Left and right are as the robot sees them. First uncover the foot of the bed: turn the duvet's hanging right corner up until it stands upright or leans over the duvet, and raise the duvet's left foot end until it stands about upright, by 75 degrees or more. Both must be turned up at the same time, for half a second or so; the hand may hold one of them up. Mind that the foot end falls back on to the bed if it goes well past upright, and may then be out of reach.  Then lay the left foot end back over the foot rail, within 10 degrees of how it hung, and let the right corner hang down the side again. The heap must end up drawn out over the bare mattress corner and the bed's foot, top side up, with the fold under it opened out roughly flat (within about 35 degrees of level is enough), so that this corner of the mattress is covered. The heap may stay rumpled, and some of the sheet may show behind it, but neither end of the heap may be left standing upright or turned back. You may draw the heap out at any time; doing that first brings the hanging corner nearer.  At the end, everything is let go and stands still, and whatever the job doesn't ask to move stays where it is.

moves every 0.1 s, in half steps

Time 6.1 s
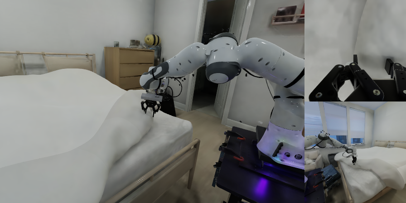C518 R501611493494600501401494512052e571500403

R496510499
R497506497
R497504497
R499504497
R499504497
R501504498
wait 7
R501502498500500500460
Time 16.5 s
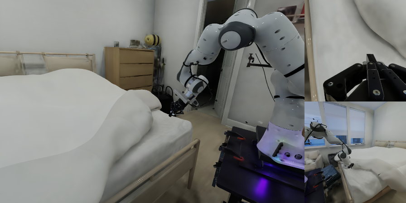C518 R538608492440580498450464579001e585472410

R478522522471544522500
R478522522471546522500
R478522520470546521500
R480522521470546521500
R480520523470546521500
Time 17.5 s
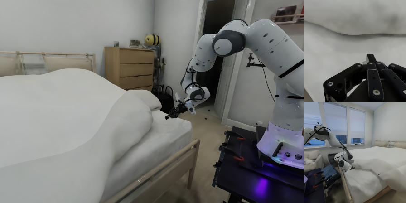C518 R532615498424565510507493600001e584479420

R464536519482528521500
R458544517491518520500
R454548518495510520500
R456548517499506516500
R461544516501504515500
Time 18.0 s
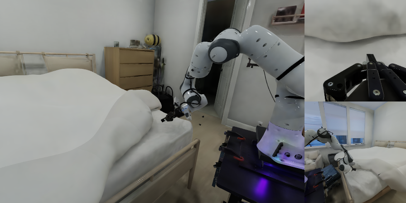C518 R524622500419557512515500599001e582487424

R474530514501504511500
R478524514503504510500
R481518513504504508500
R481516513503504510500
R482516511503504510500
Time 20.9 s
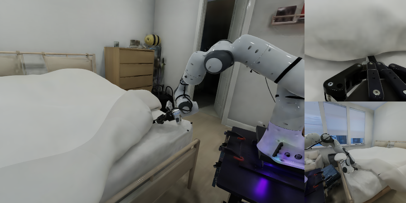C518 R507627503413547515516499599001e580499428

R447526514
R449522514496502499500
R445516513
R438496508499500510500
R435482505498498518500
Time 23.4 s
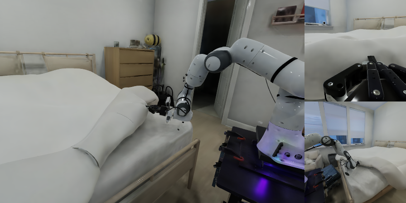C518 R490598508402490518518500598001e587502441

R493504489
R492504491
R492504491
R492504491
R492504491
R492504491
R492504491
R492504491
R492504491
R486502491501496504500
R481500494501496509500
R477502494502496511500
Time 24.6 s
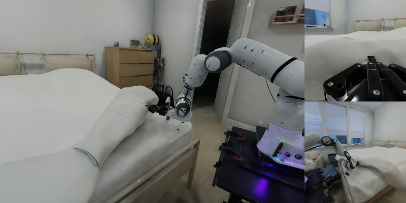C518 R489596508402487518518500598001e588503442

R474506495502498511500e518536529
R473508499502498511500e521540532
R470508500504498512500
R477510505504496508500
R482514504
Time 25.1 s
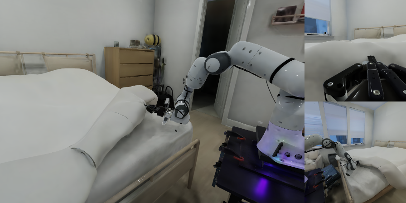C518 R487595507404479518518501598001e590506446

R484516503e510524514
R486516504e508518513
R489518502
R490520503
R490520503502498494500
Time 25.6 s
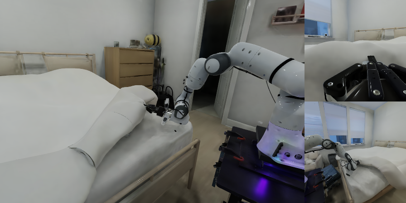C518 R486594507404477517517501598001e591507447

R490520503502498494500
R490520503502498494500
R490520503502498494500
R490520503502498494500
R490520503502498494500
R490520503502498494500
R490520503502498494500
R499536502498498480500
R511552499495498465500
R518570498495498454500
R522576497493500447500
R523570495492500449500
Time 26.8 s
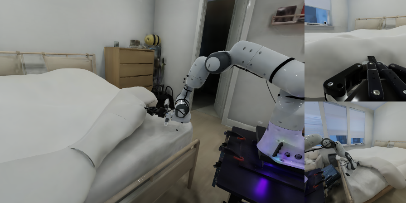C518 R488602507402492517517500598001e591505446

R522564493491500451500e495454484
R520558492491498457500e496466486
R520552492491498465500
R520548492491498470500
R522548493491498471500
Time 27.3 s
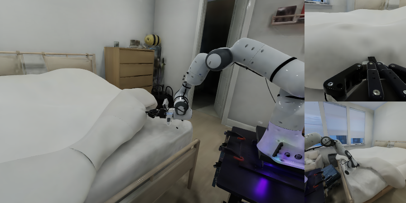C518 R490611507402511518518498598001e590501444

R531544489496496469500
R541538486500496468500
R556526483507494467500
R572514480512494464500
R580504481521494463500
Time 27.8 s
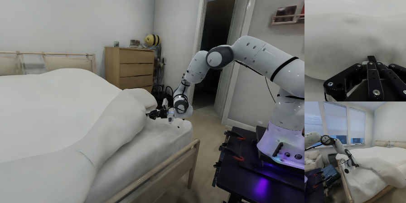C518 R492614505404523515514492599001e589498442

R584494482526492462500
R574492481532488467514
R563492481538484469506
R554494484542482470509
R549498487544480471500
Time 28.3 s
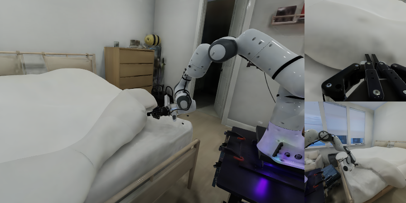C518 R497610502406532513502468595009e588490437

R544498488544480471509
R543498491544480471500
R543498491546480471508
R542498493545478473505
R542496493545478473509
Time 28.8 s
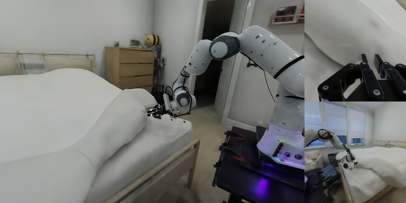C518 R497608499408538509485443581021e586486432

R544496496545480473505
R543496498548480472509
R542494495548480472505e491468457
R542494495548480472510
R542494495547480474506
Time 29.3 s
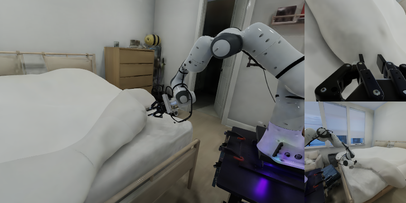C518 R497606496411545509468425558034e584483425

R544494496547480474509
R545492498547480474505
R546492501547480474508
R544490502547480474500
R544488502547480474509
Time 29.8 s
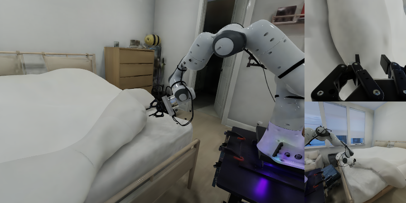C518 R498604494415551510453416529045e583481419

R544488502549480474505
R543492504535488478500
R544496508522494484500
R542498512513500487500
R545500517508502490500
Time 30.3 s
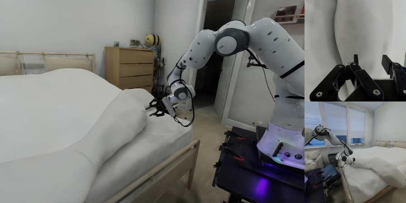C518 R498603492417554511447416511050e582479415

R542500519506504489500
R541500516505504491500
R532498511503502492500
R521496505
R510496501
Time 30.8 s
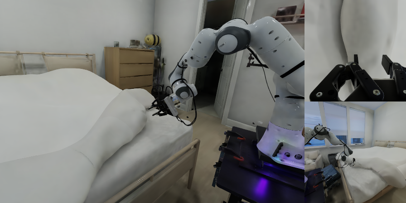C518 R503603495419557513443418510050e583477415

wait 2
R498504499
R498504499
R498504499
R498504499
R498504499
R497504501
R497504501
R497504501
R480508497
R461514495499500502500
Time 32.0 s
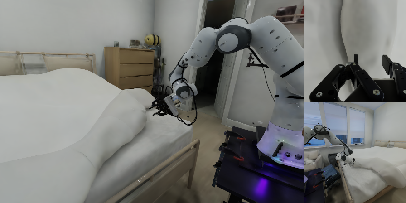C518 R503602494419557513443418510050e583477414

R445518494
R435522499
R437524504501504503500
R440526509501506503500
R449528512501506503500
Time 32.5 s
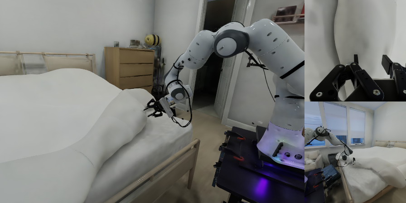C518 R493604491419557512444418508050e581481414

R455528514
R467522516
R471520518
R473518516
R473516516
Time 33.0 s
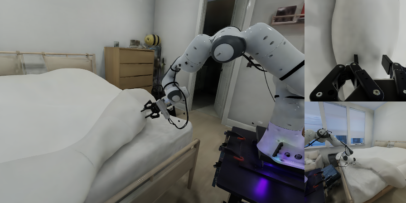C518 R489607492419557512444418508050e578486414

R474518514
R474518514
R474520514
R478516514
R485514514
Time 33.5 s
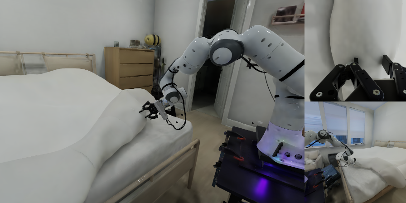C518 R486609492419557512444418508050e577489414

R489510513499506502500
R491508514499506504500
R492506512499506504500
R492506512
R492506510
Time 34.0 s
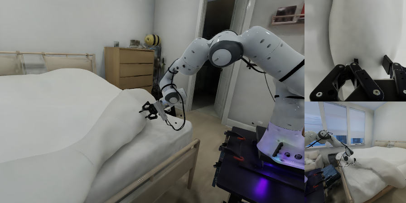C518 R486610493419557514444418509050e577490414

R493504508
R492500506
R492496506
R492494506
R492494506
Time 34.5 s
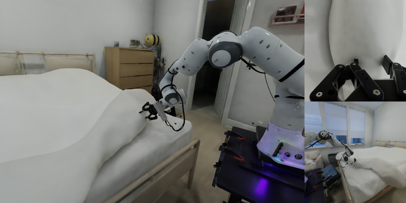C518 R486611493419557514444418510050e577491414

R492494506
R492494506
R492494506
R492494506
R492494506
R492494506499498502460
R492494506499498502460
R490492505501498503460
R484486503501498503463
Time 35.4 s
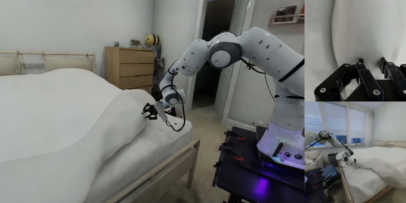C518 R487612494420557515444418511033e577491415

R484484499501496503467
R484486497501496503469
R484488497501496503470
R484488497501496503471
R484488497501496503472
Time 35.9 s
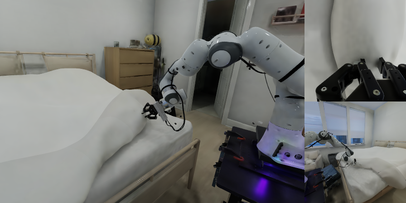C518 R487611494419557515444418511027e577491415

R486488497
R486490497
R486490497
R486490497
R486490497
R486490497
R486490497
R486490497
R486490497
R486490497
R486490497
R486490497
R486490497
R486490497
R486490497
R486490497
R486490497
R485476499501496509490
R485464499502496518490
R481448500504496525490
R478434501506496532490
R470418502508494539490
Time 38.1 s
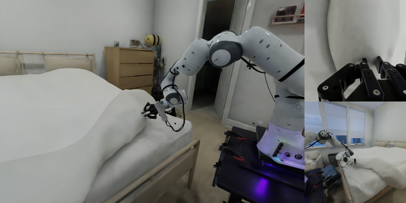C518 R487610495416552516449415511022e577490415

R463408502509494541479
R457392502511494544479
R453378501511494544479
R454364499511494542490
R454354497512494540490
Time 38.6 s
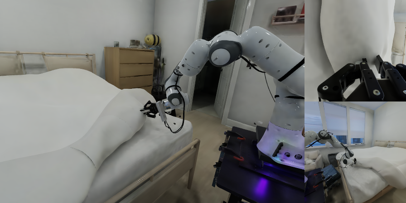C518 R484604496410540517462408510022e578489417

R462348493511494535490
R472348490511494531490e542422508
R487352487510494527490e547412505
R503358484509494522490
R524368481508494515490
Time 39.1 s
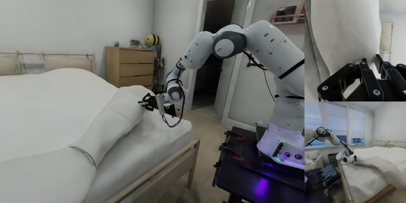C518 R481588497406530518471405508021e582481417

R541382478508494509490
R557394475505494504481
R565406469504494499490
R558432465503494499500
R500500500500500500500
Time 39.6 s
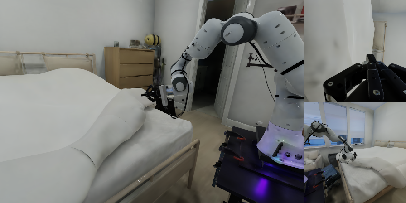C518 R485572498405526519475403506001e588470416

R500500500
R498512499
R504510495
R508506494
R509504492
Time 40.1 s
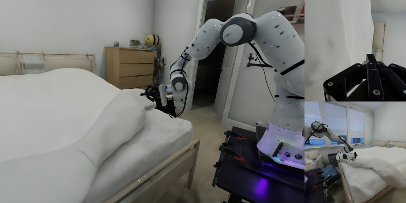C518 R484572499405526519475403506001e588471417

R509504492
R509504492
R509504492
R510504491
R508502490
R505500491
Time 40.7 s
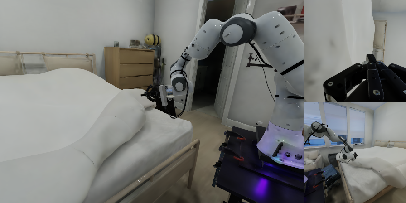C518 R485573499406527519474404506001e588471417

R503498492
R503494492
R500494494
R502494494
R501494496
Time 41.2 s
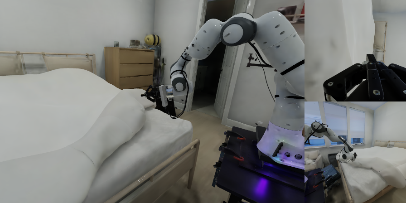C518 R485573498406527519474404506001e588470416

R503494499
R503496499
hold
hold
hold
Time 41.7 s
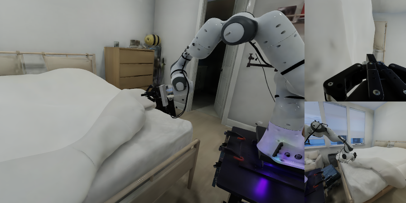C518 R485572498406527519474404506001e589470416

hold
hold
R504504499498498487514
R510508495495498471505
R513508494493500458509
R508502494493500451500
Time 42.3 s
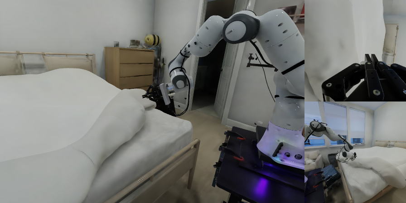C518 R488575497410541515460409508009e589468415

R506500496494500449511
R507502498494502449506
R508508501494502449511
R510512501496502450506
R510514501496502450510
